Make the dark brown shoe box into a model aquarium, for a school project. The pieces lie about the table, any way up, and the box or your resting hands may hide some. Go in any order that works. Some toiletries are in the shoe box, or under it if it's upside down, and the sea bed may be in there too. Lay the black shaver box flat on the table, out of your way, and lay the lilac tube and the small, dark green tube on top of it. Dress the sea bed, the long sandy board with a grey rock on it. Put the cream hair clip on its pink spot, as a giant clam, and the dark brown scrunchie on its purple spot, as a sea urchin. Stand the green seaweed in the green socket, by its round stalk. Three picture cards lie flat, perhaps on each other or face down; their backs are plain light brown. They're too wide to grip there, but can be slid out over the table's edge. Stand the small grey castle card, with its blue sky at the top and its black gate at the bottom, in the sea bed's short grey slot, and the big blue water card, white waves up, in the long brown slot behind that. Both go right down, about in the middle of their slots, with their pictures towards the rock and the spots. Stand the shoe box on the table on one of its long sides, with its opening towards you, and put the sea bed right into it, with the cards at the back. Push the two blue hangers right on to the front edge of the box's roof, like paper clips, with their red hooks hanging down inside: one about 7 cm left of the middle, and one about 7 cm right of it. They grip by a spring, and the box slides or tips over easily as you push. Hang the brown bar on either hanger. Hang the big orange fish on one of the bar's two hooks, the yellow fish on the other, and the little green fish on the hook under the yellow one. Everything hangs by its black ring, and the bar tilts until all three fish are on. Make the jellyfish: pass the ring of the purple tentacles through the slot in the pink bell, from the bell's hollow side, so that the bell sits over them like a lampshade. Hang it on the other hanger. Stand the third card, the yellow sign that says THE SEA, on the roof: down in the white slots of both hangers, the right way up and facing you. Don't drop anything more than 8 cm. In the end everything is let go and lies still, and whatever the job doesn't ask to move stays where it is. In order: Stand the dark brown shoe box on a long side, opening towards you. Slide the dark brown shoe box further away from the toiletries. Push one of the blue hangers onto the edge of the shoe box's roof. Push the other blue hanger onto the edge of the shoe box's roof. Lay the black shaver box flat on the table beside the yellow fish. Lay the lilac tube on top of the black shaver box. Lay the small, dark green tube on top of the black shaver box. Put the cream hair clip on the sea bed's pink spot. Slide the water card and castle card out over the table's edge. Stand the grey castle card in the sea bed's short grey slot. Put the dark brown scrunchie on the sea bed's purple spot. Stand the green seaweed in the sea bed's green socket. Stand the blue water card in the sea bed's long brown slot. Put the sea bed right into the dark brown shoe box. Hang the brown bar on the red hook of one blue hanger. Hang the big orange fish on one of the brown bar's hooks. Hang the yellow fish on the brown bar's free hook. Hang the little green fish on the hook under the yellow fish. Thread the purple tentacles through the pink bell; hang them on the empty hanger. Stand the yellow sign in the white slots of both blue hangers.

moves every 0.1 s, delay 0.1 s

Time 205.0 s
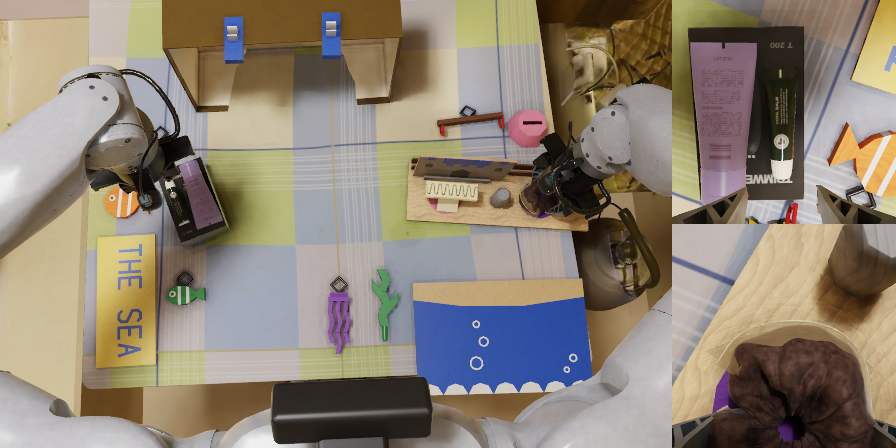C577 R582775322477597488456500590049e598651283 L432743321500600500407500463026e389659258

R500500501500499500509
hold
hold
hold
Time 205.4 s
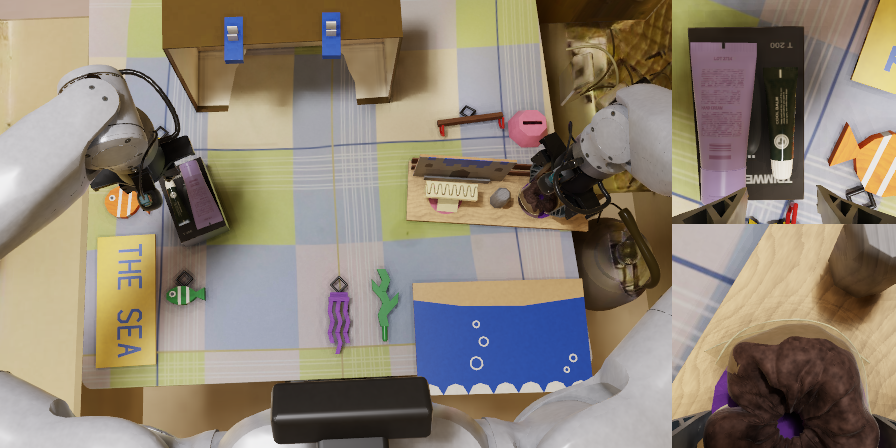C577 R582775322477597488455500589059e598651283 L432743321500600500407500463026e389659258

R502492501
R504484502
R507469504
R509458504
R506450506
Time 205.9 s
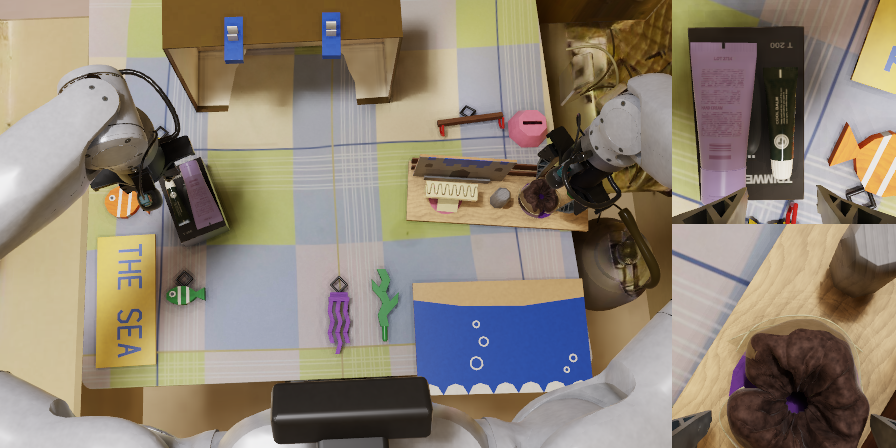C577 R584767322478597487454502589059e600646281 L432743321500600500407500463026e389659258

R502448505
R500469504
R500489503
hold
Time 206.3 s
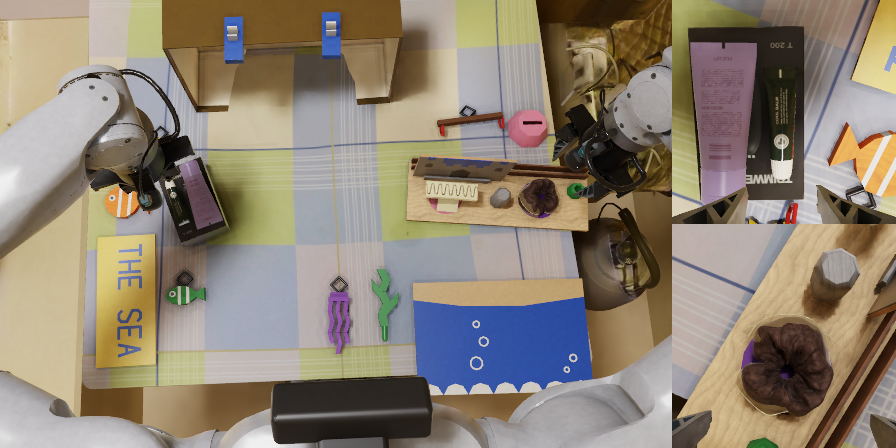C577 R585752324477597488454500589059e604637275 L432743321500600500407500463026e389659258

hold
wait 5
R487503493496493501500e493501510
R462509478488478503500e478505527
R454510475486474504500e472508532
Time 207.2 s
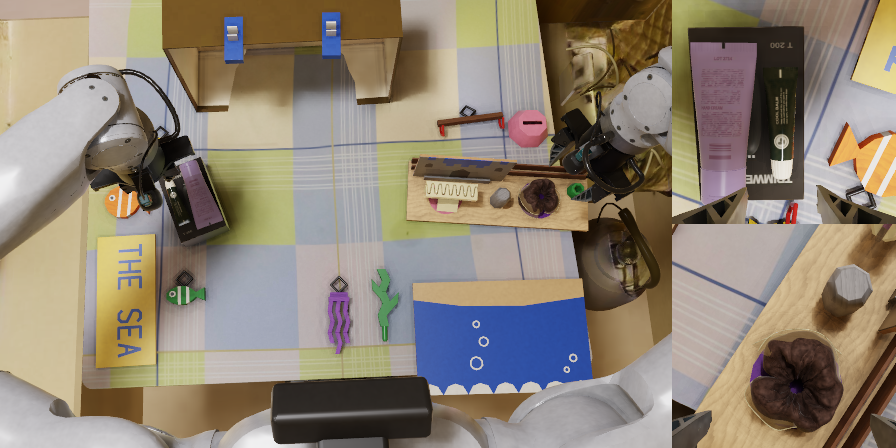C577 R581752321477596481447504585059e602638276 L432743321500600500407500463026e389659258

R473507487492486502500e483505519
R494503497498497499500
hold
hold
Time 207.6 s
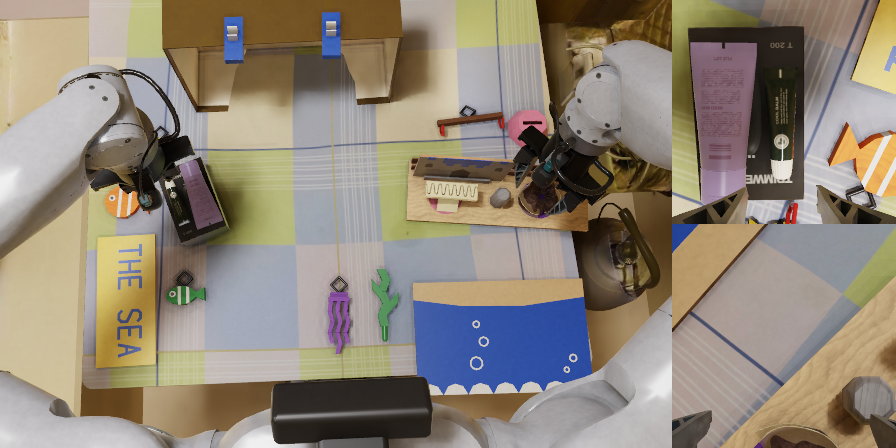C577 R572754315480593469434511574059e596639283 L432743321500600500407500463026e389659258

hold
hold
R493503498499495500500e496503505
R474512490497484500500e486509515
R448523478494470500500e472519526
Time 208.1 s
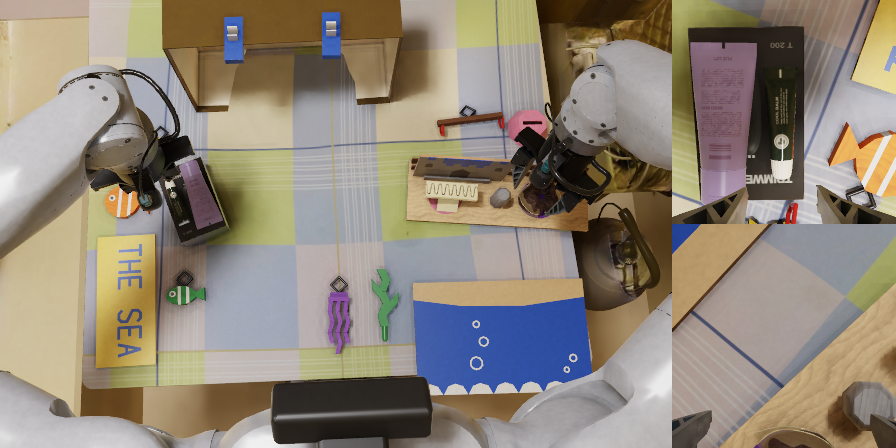C577 R571755315482593467430512570059e594641285 L432743321500600500407500463026e389659258

R424531464491460502500e460531533
R408534451491455505500e452541533
R401533441492454509500e449546527
R403526436492459512500e450547519
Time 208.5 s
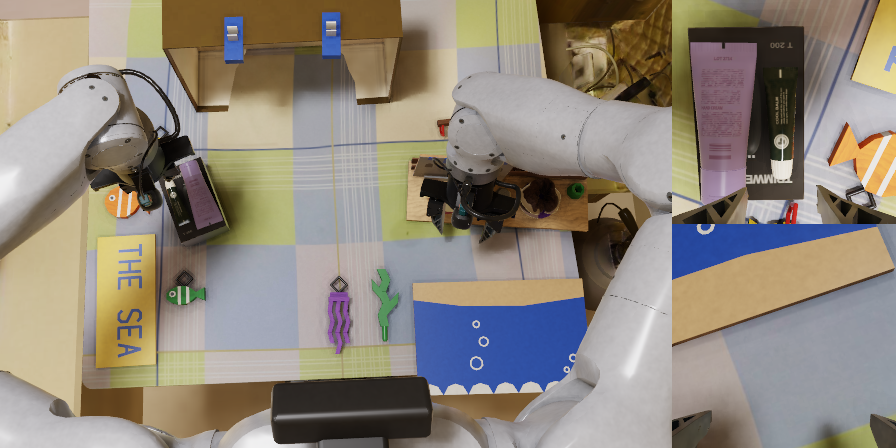C577 R542767300503589455403514520059e579652295 L432743321500600500407500463026e389659258

R417516442494468512500e458540510
R446508460496480509500e473526504
R477503481498492504500e489512501
R495501495
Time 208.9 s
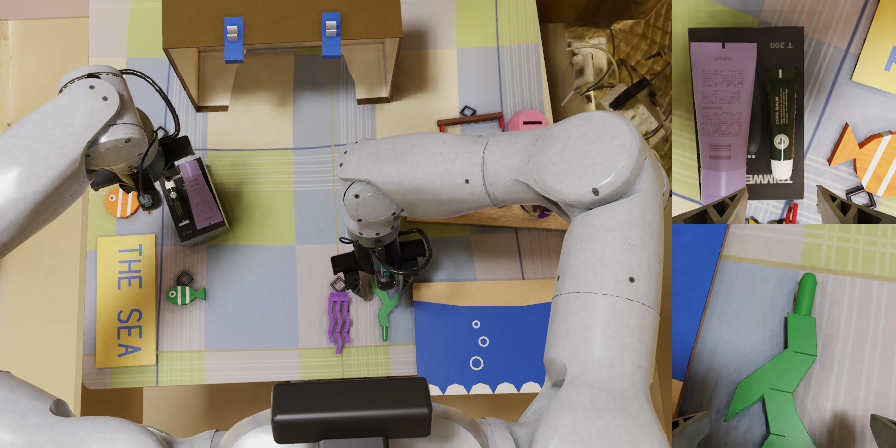C577 R515773281510587451402501480059e565665299 L432743321500600500407500463026e389659258

hold
hold
hold
R500502494499500500471
R502503488499500500471
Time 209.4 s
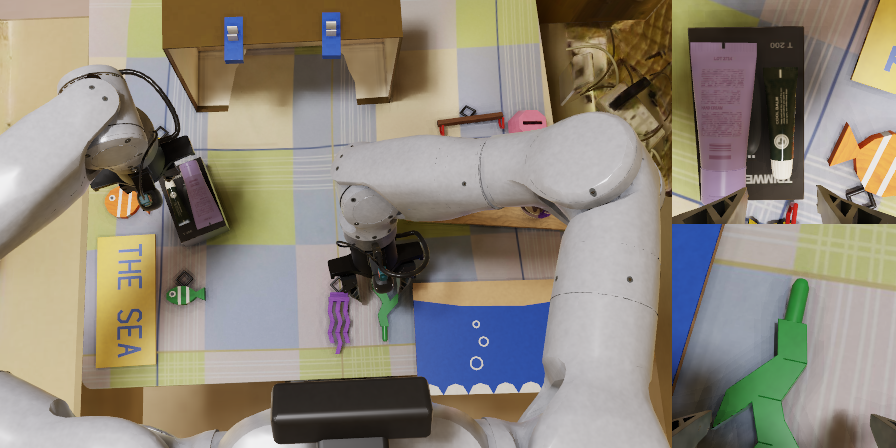C577 R515773280510587451402500480052e564666299 L432743321500600500407500463026e389659258

R502504487500500500484
R503505488
R503507488
R503506489
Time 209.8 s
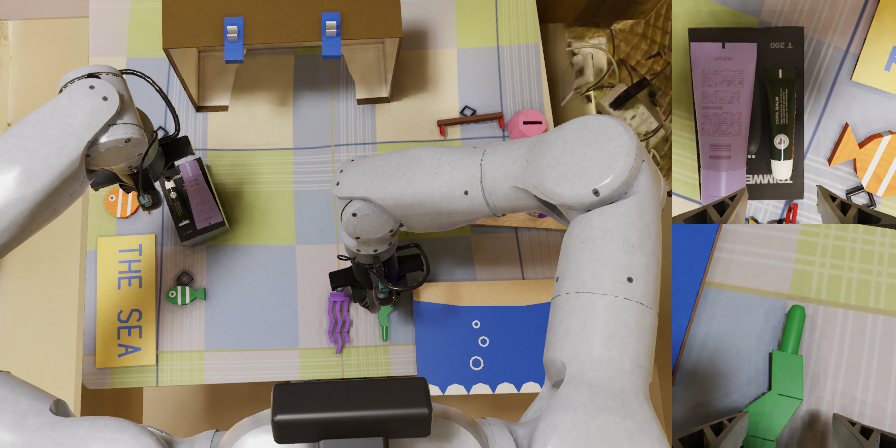C577 R515775275511587452402500479031e565667299 L432743321500600500407500463026e389659258

R503507491
R503508494
R502508495
R502507496
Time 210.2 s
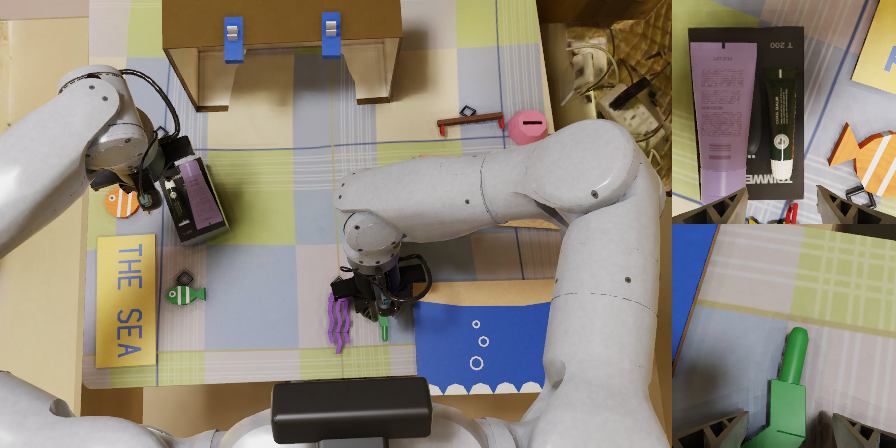C577 R516777272511587451402500479031e565669298 L432743321500600500407500463026e389659258

R501507496
R501505497500500500469
R501502499500500500469
R500500500500500500484
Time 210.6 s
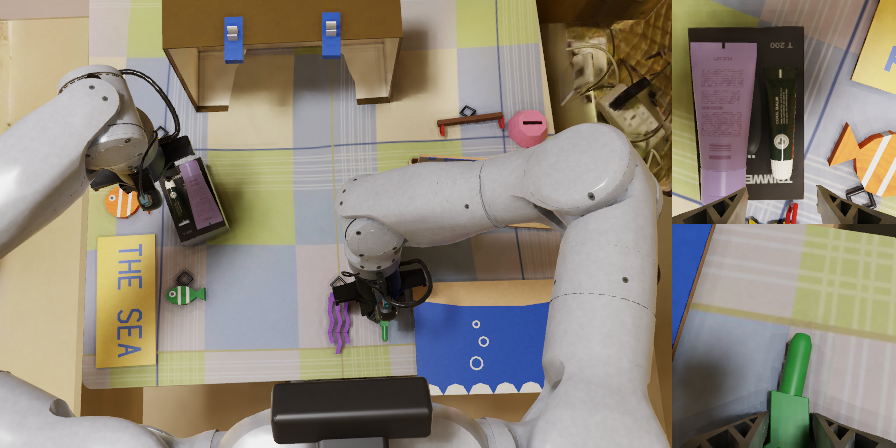C577 R516780271511587451402500479015e565671298 L432743321500600500407500463026e389659258

R500500500500500500488
R500500500499500500488
R500500500499500500488
R500496501
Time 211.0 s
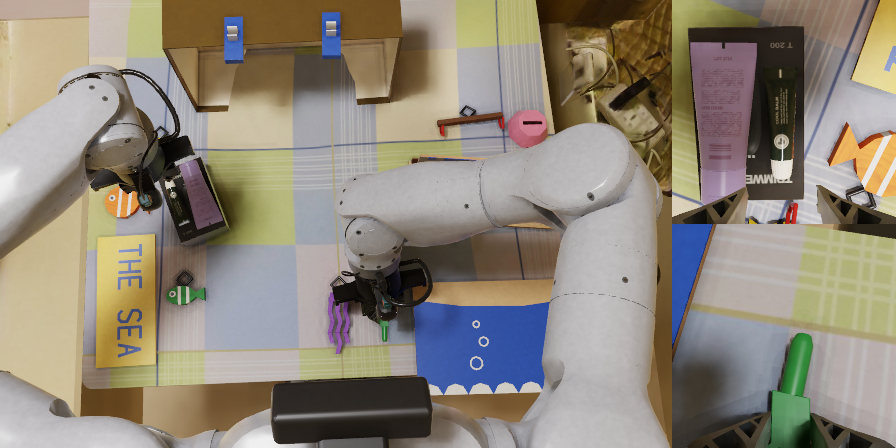C577 R516779271510586451402500479013e565670298 L432743321500600500407500463026e389659258

R500491500
R500482501
R501477502
R501485503
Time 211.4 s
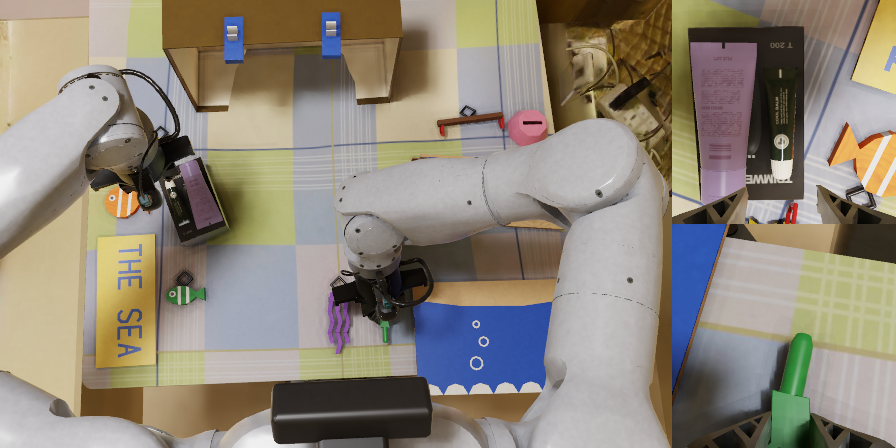C577 R516775270511586450402500479013e566668298 L432743321500600500407500463026e389659258

R500495502
hold
hold
R505500504502501500490e505498499
R518501512505501498490e513495497
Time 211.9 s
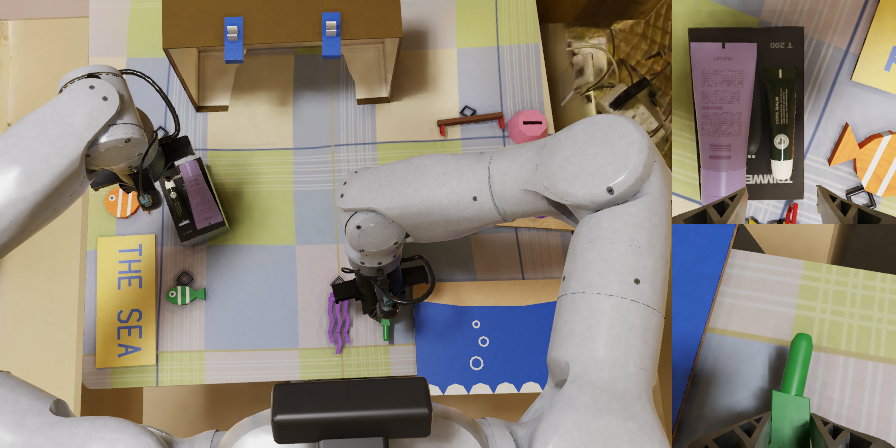C577 R517772271511587451402500479013e568665298 L432743321500600500407500463026e389659258

R536502522509500496490e523491493
R551501531513501494490e533487489
R562498535516502493490e542483483
R569493537518502493490e547481477
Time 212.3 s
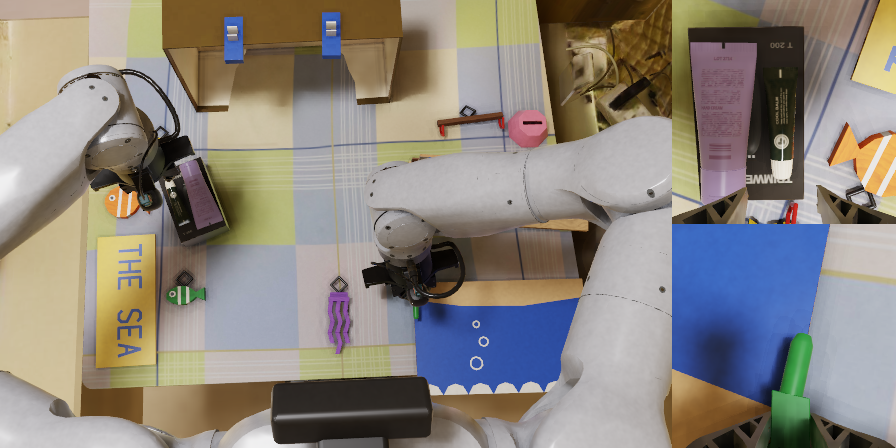C577 R532773282516593466403509479013e578661295 L432743321500600500407500463026e389659258

R572488535519503493490e550481470
R570484533520504493490e550482463
R564480528520505494490e547485458
R556478522521505496490e543487453
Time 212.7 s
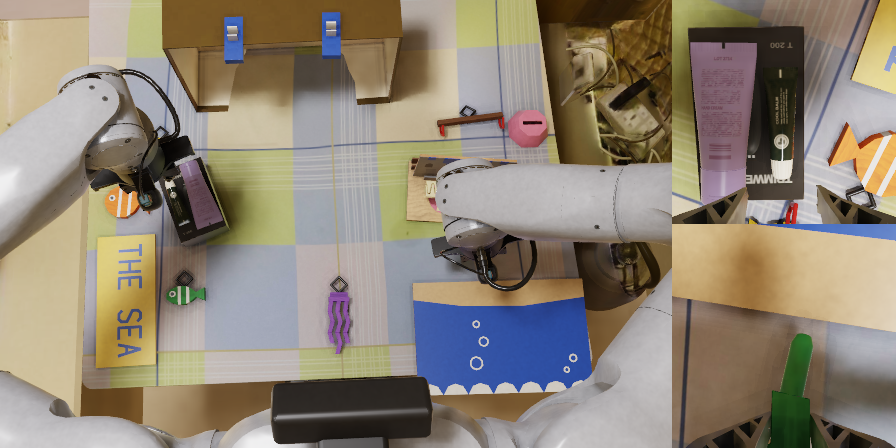C577 R559768298525597494404524486013e597654284 L432743321500600500407500463026e389659258

R547476518520505497490e538491451
R538476513518505498490e532496452
R529478511517505499490e525499456
R521481506514505500490e519501462
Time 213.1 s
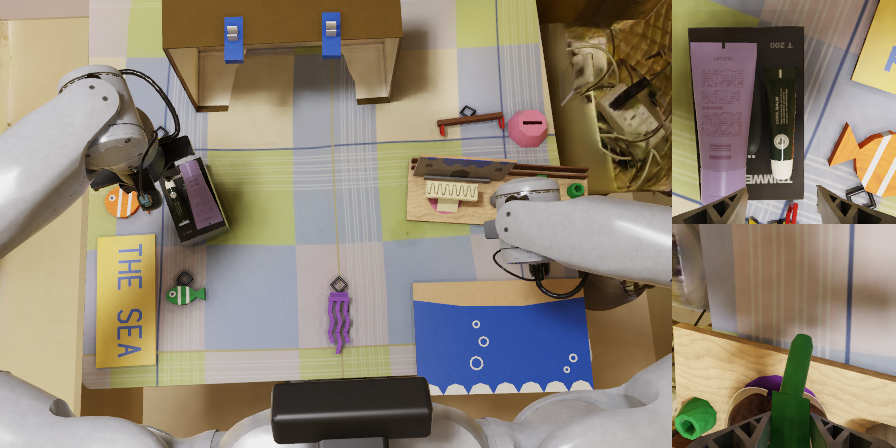C577 R577759307529593521405530498013e611651267 L432743321500600500407500463026e389659258

R514485504510504501490e513501470
R508491502506503501490e507501482
R503496501503502500490e503501492
hold
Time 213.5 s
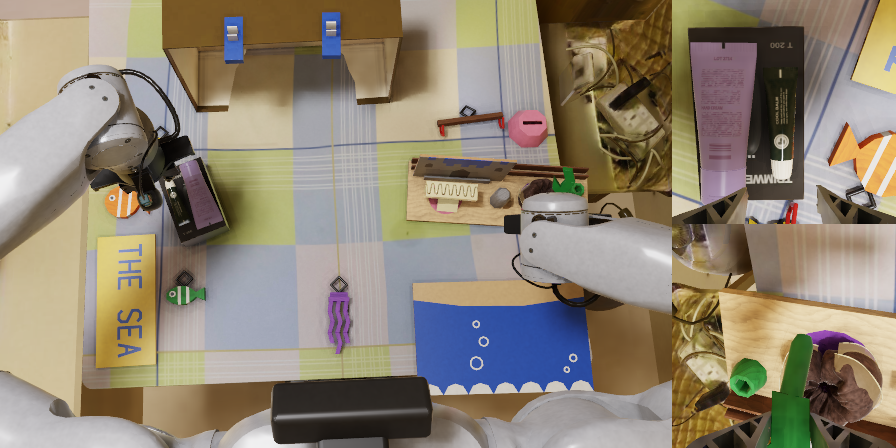C577 R582753309530590532405529506013e617651256 L432743321500600500407500463026e389659258

hold
hold
hold
R503502501501500500490e501501498
R508506507505502500490e501503498
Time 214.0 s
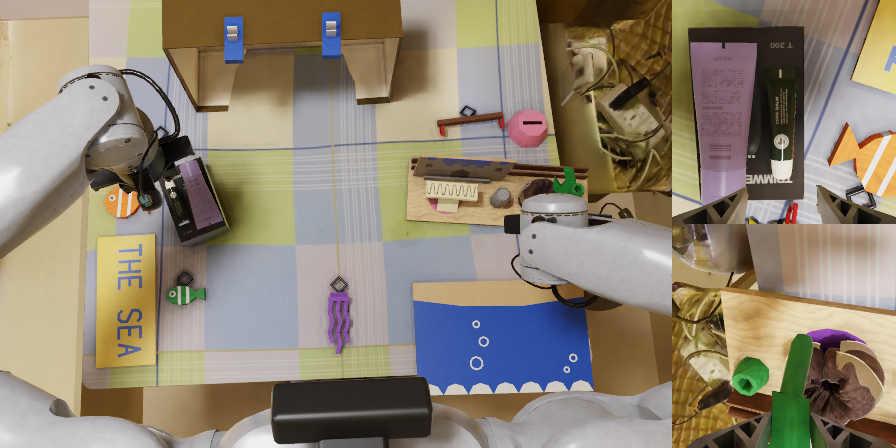C577 R582753310530590533405529507013e617652256 L432743321500600500407500463026e389659258

R517511514510504499490e501506498
R524515518514504498490e501509498
R528518519517503498490e501511497
R529518518518500498490e501512496
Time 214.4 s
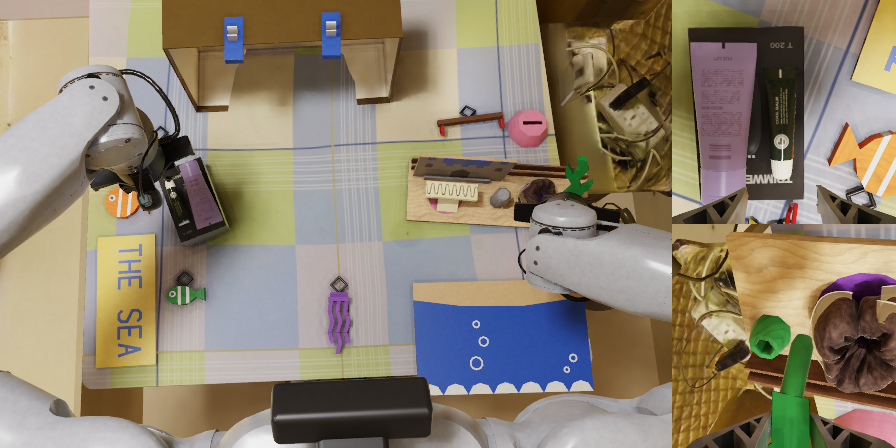C577 R588756318532581548405528516013e617654255 L432743321500600500407500463026e389659258

R527516514519497497490e501512495
R523513510519494498490e501512494
R516512504516491499490e501511493
R511509500514490499490e501510494
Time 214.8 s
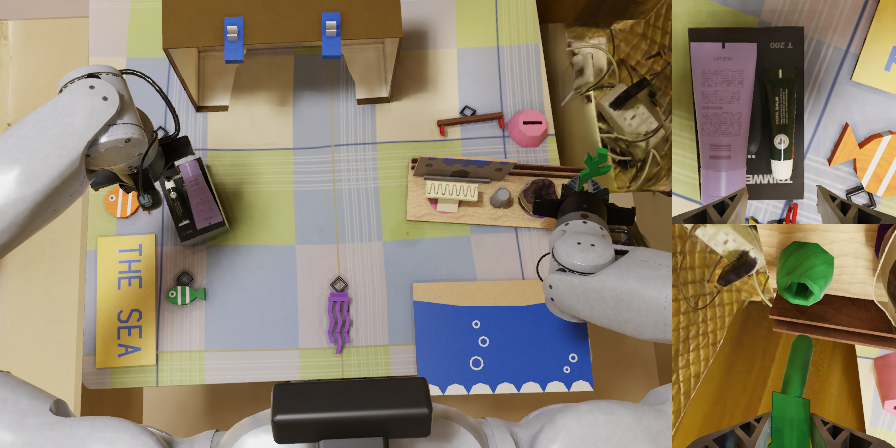C577 R596760327528562573404523517013e618659253 L432743321500600500407500463026e389659258

R505507496511490499490e501508495
R501506494508491500490e501506495
R501505494504494500490e500504497
R502504496e500501499
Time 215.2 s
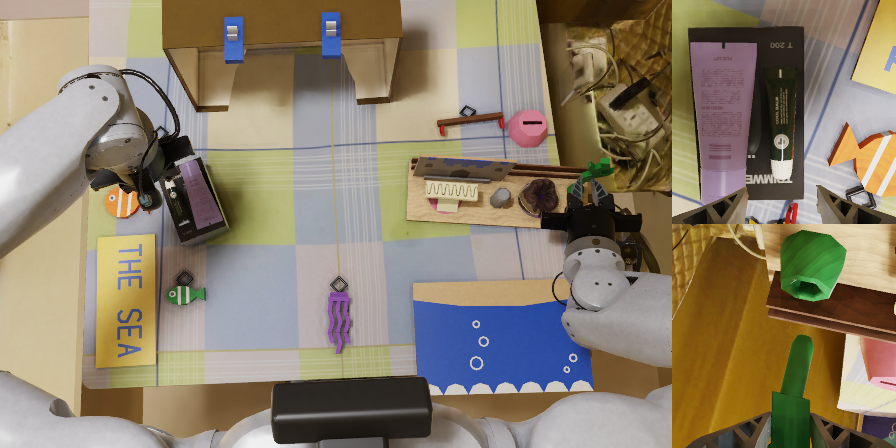C577 R597762327516549586402520507013e618662251 L432743321500600500407500463026e389659258

R501501499
hold
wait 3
R500502500
R500503500
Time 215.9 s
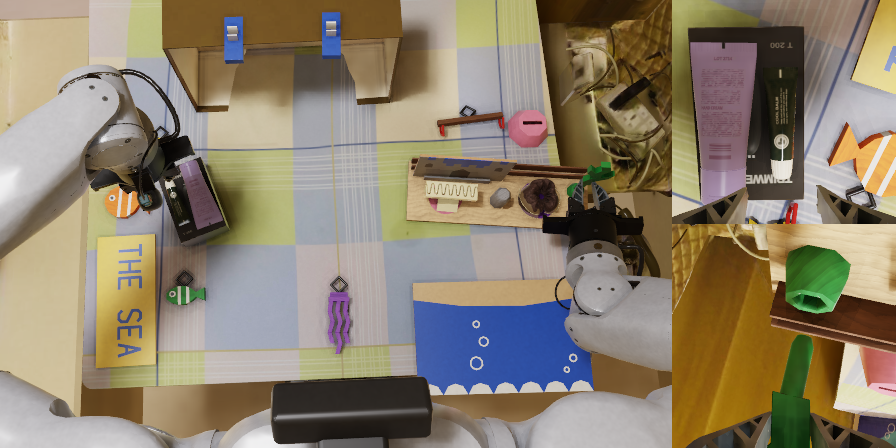C577 R598762326515549586402521506013e618662251 L432743321500600500407500463026e389659258

R500505499
R500504499
R499504499
R499505500
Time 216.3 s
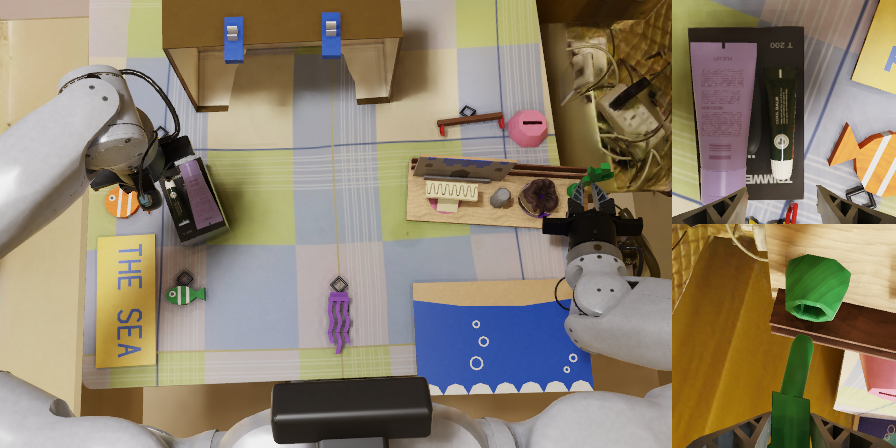C577 R598763326515549586402521506013e618663252 L432743321500600500407500463026e389659258

R499505499
R500504499
R500504500
R499505500
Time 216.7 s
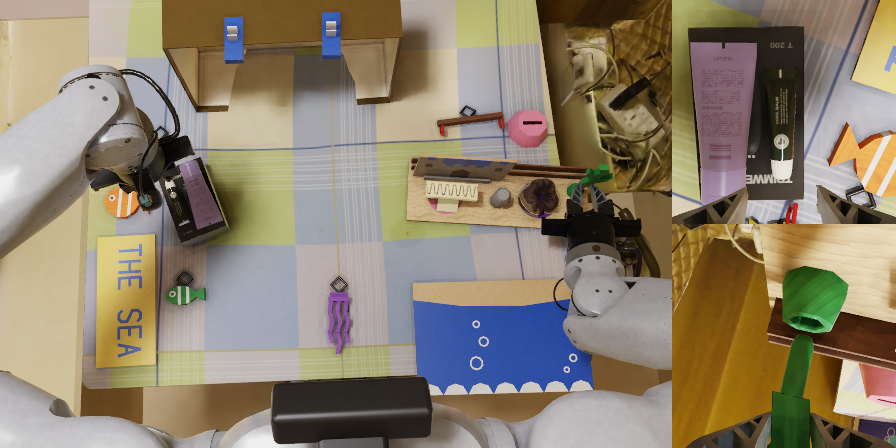C577 R598765326516549586402521506013e617663253 L432743321500600500407500463026e389659258

R499504500
R499504500
R499504500
R499503500
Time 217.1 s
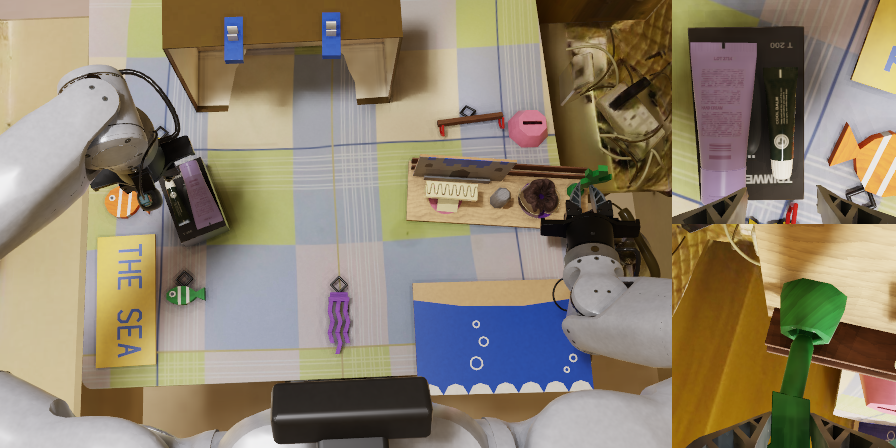C577 R598766326515549586402521506013e617664254 L432743321500600500407500463026e389659258

R500503500
R500504500
R499505500
R499505500
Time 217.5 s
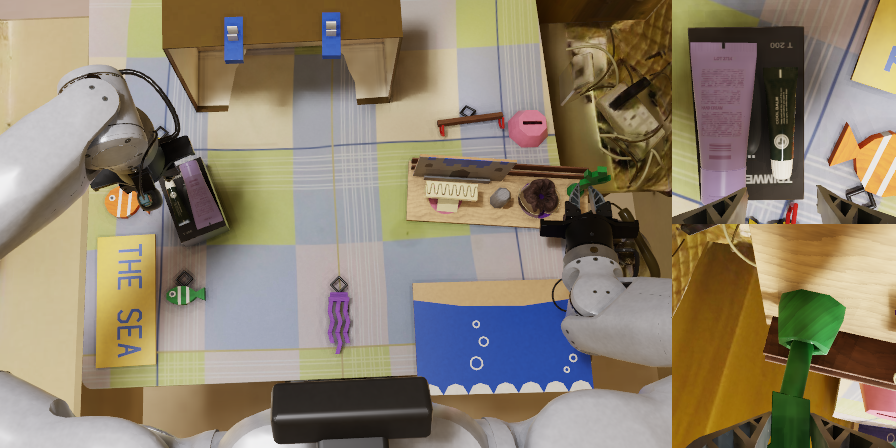C577 R598767326515549586402521506013e616665255 L432743321500600500407500463026e389659258

R499505500
R499505500
R499505500
R499505500
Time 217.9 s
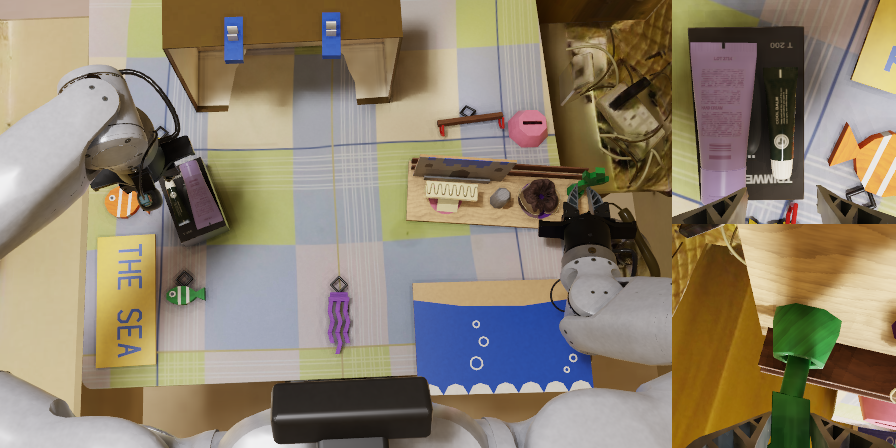C577 R598769326515549586402521506013e616666256 L432743321500600500407500463026e389659258

R499504500
R499503500
hold
hold
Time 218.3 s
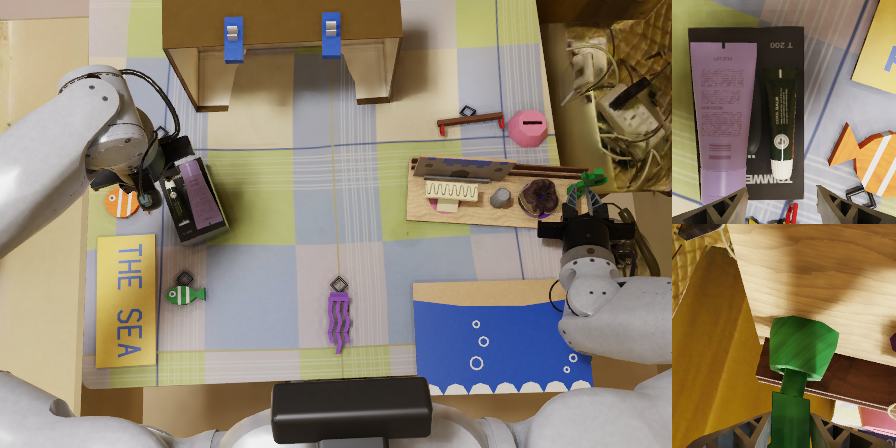C577 R598770326515549586402521506013e615667257 L432743321500600500407500463026e389659258

hold
R499501500500500500514
R500500500500500500512
R500500500500500500509
hold
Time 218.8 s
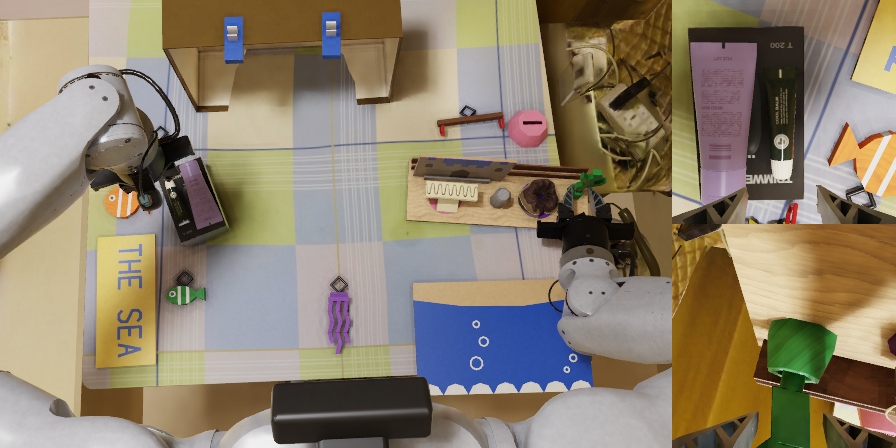C577 R598770326515549586402521506024e615667258 L432743321500600500407500463026e389659258

hold
hold
R499497495
R498494490
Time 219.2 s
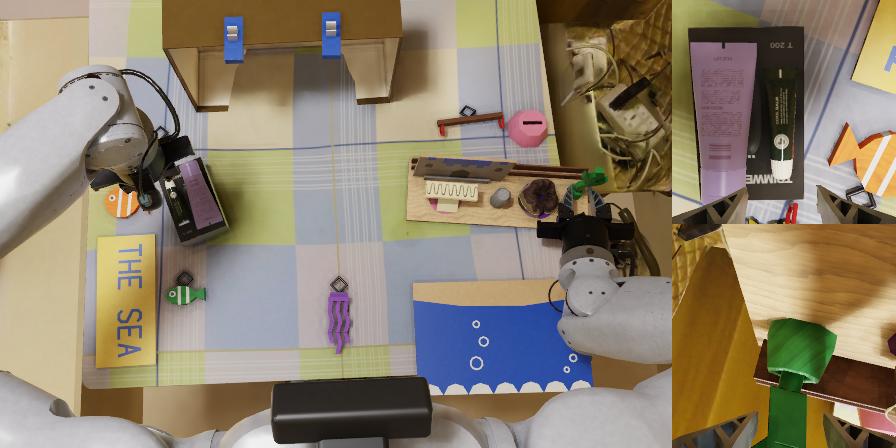C577 R597770326515549586402521506024e615667257 L432743321500600500407500463026e389659258

R499494487
R499494487
R500496492
R499478488
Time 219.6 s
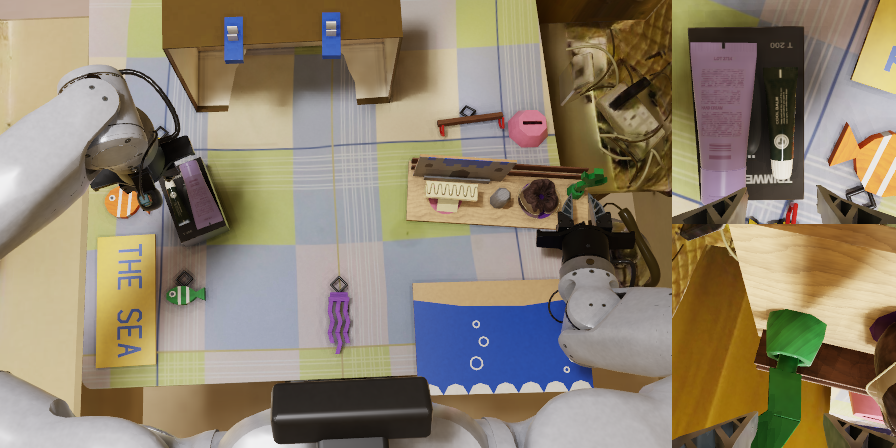C577 R596767321515549586402521505024e617665253 L432743321500600500407500463026e389659258

R497459482
R503470486
R506488495501503501500
R502498500
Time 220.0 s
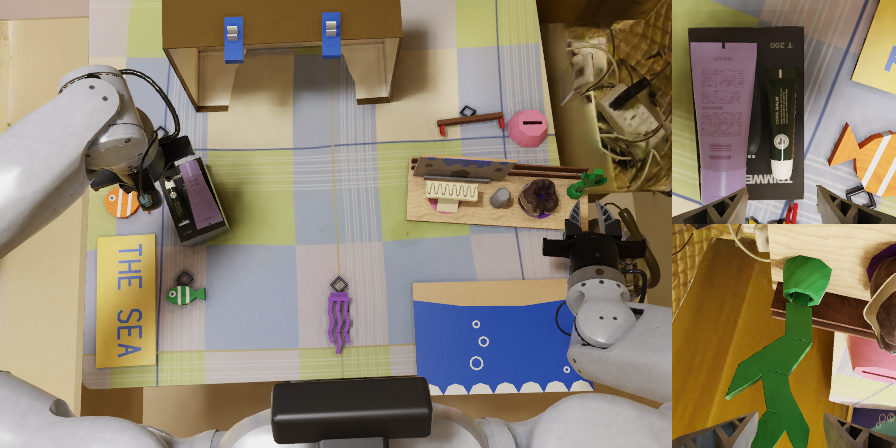C577 R596757316515549586402521505024e621659242 L432743321500600500407500463026e389659258

hold
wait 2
R502501497e500499497
R508504490498501501500e501498490
R516509479496502502500e502495481
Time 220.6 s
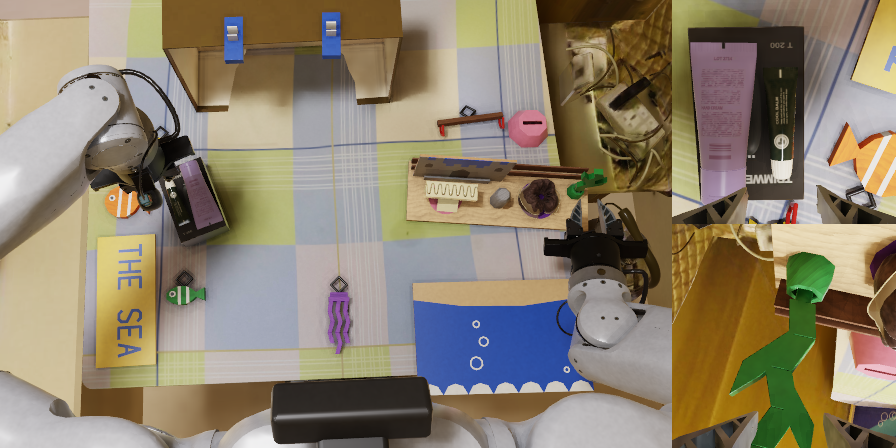C577 R596757316515549586402520505024e621659240 L432743321500600500407500463026e389659258

R524512469494504503500e502493472
R528515457493506505500e501491463
R529516448493507507500e498491453
R526514444494509509500e494492447
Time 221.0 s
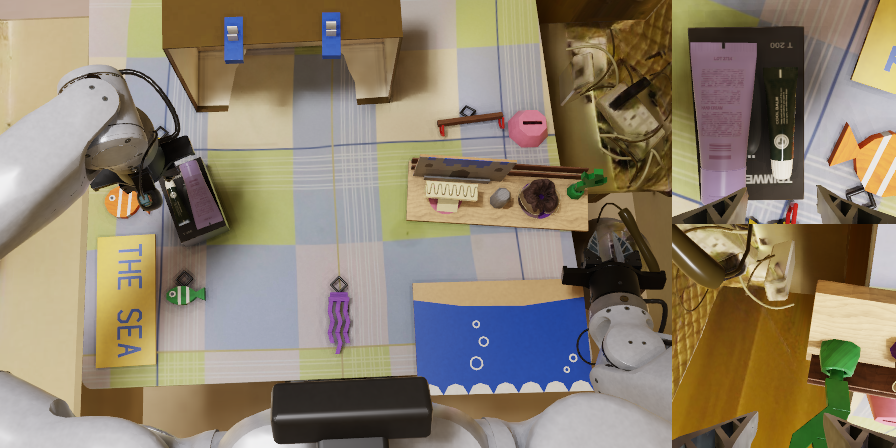C577 R604763302515558580401514508024e621656228 L432743321500600500407500463026e389659258

R520515437494511511500e489492443
R510516430494512514500e483494439
R499514429496513517500e476495437
R488511431499514519500e470497438
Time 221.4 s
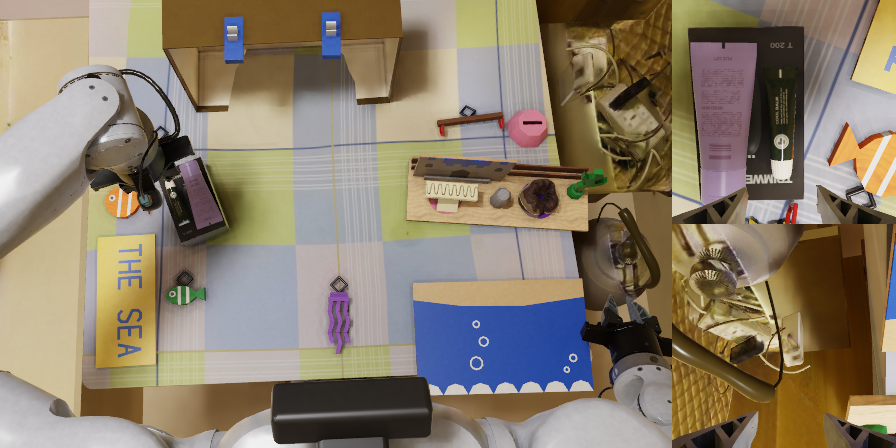C577 R608769277512568573402496519024e617654206 L432743321500600500407500463026e389659258

R477508436501515520500e463500441
R468505445504516520500e458503444
R460501455507516520500e454505450
R456496466509515520500e451507456
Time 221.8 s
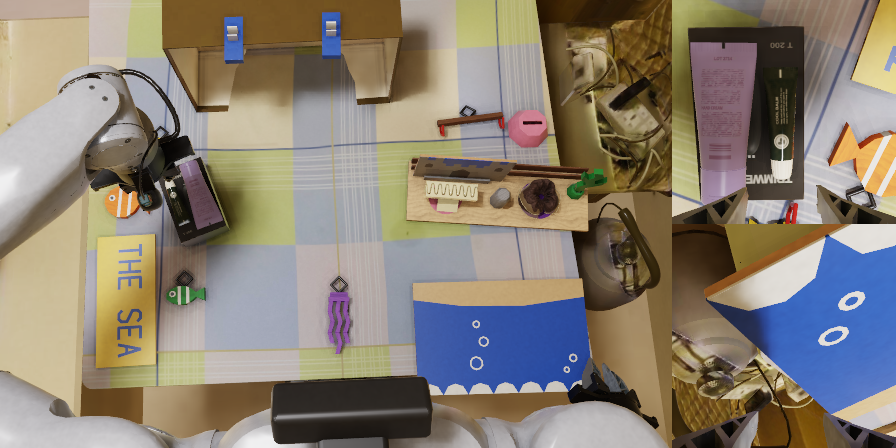C577 R597772253504568573413467536024e603654183 L432743321500600500407500463026e389659258

R455492477511515519500e450507462
R457489485512515517500e451508469
R460488492512514515500e455508476
R466488497511512512500e460508482
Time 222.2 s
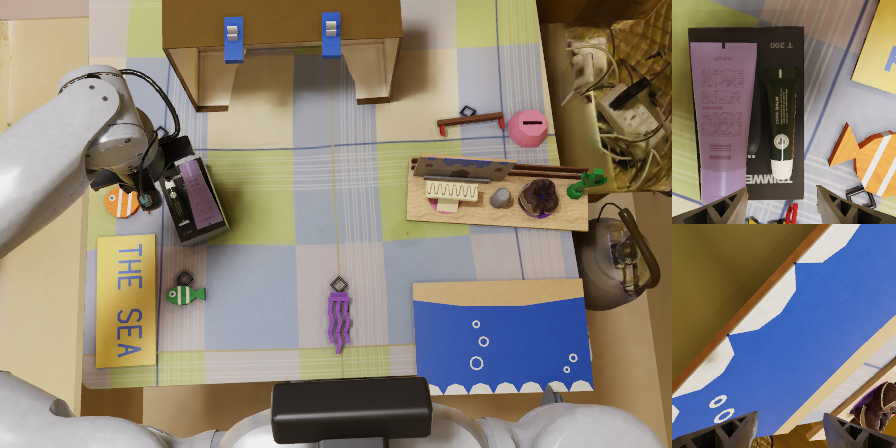C577 R578768245501557582434439543024e586657168 L432743321500600500407500463026e389659258

R473488500510510510500e466506487
R481491501507508507500e475505491
R490495501504505504500e485503495
R496498501e494501498
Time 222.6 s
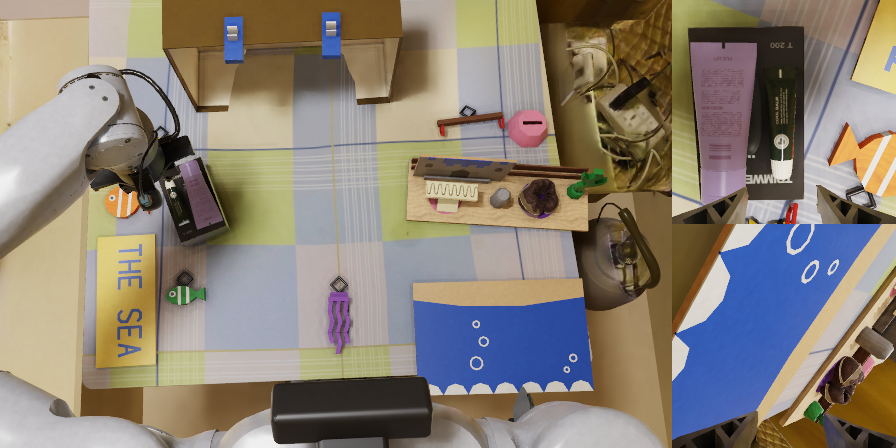C577 R568763244504547588448426542024e574659163 L432743321500600500407500463026e389659258

hold
hold
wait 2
R499502498e499502500
R496507496502502504500e497508500
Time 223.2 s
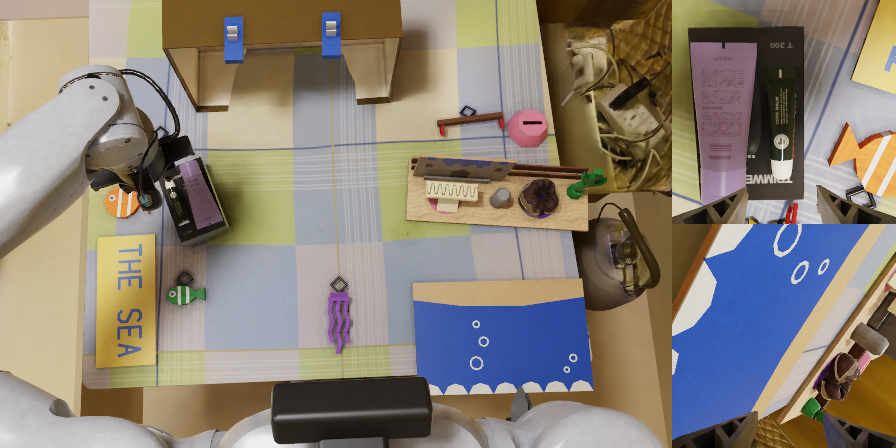C577 R567763244505546589449425542024e572660162 L432743321500600500407500463026e389659258

R492513494505504509500e493517500
R488518493507506513500e489525501
R487520493509508515500e486531502
R487519494511509515500e484535505
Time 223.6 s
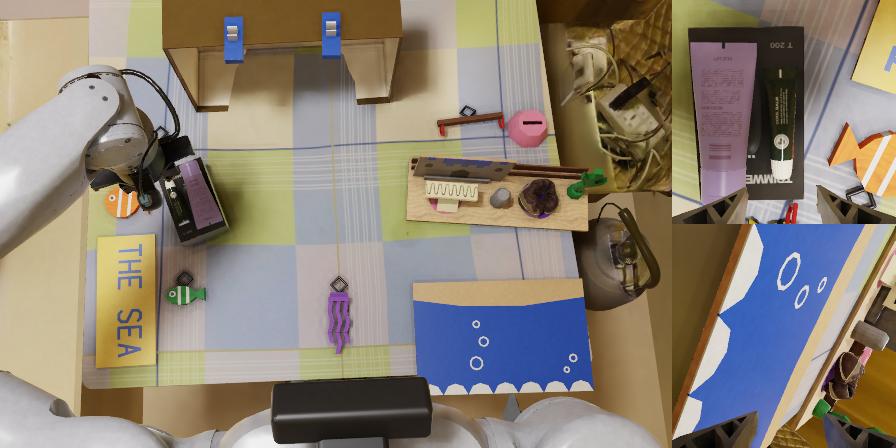C577 R564768242505539592464415538024e569667162 L432743321500600500407500463026e389659258

R488517495512511515500e483536507
R490514496513512514500e483536509
R492511497513511511500e484533511
R495508498511510509500e487529511
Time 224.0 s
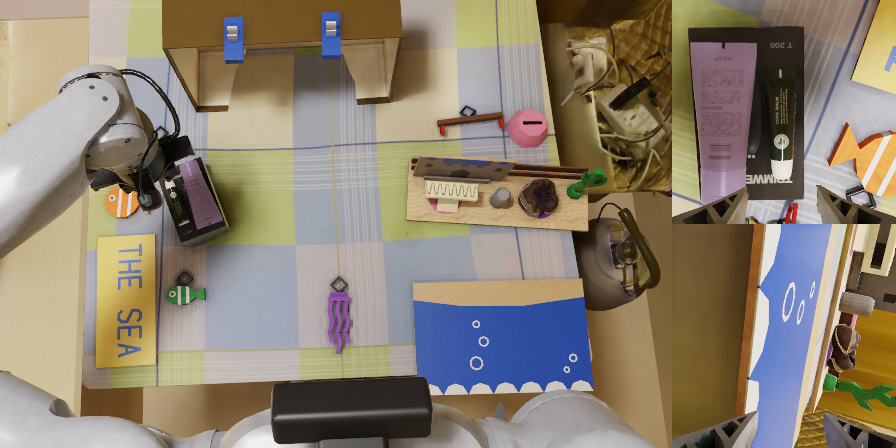C577 R560773239513524596489404525024e563680165 L432743321500600500407500463026e389659258

R496506499509508507500e490522509
R497504499505505503500e493514506
R498502500e497506503
hold
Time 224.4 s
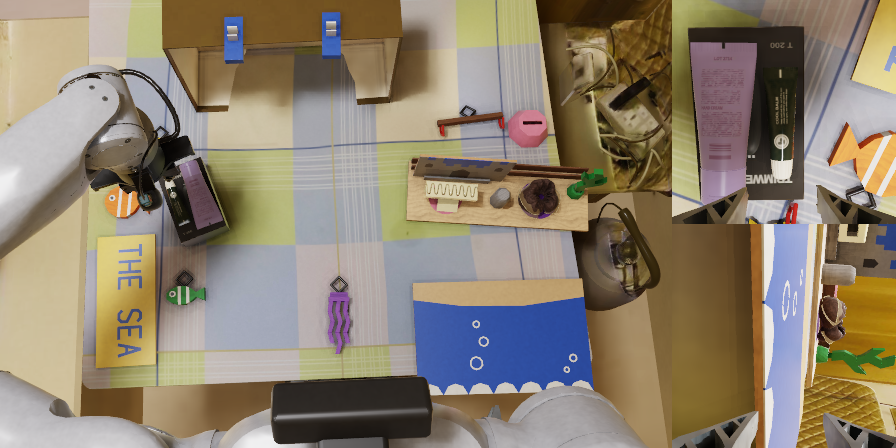C577 R559775238522515596499401516024e559688168 L432743321500600500407500463026e389659258

hold
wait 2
R502504505501500500506
R503508509501500501506
R503509512
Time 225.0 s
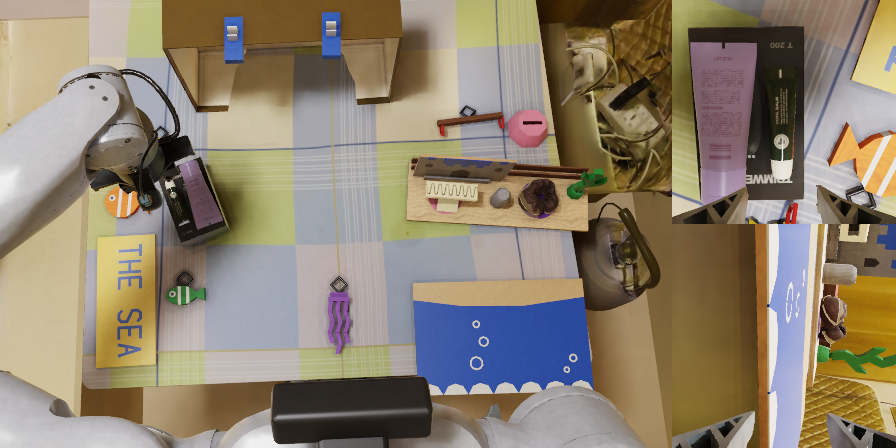C577 R559776239522515596499401516028e559689168 L432743321500600500407500463026e389659258

R503506508
R504504509
R504504511
R504503513e497504502
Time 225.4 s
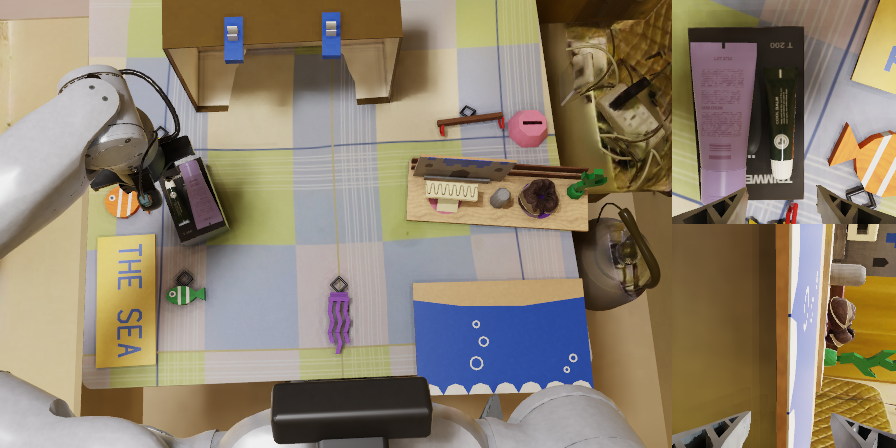C577 R560779243522515596500401516029e559692170 L432743321500600500407500463026e389659258

R504499514500500499483e497500500
R504496513500501500483
R503495508500500500491
R502488503
